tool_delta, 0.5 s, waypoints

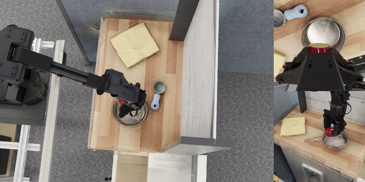R -25 891 166, -10 99 7, -47 2 -88, 40. Camera 959, 0 98 22, 100 0 0

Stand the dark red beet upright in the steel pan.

R505504510516470528487
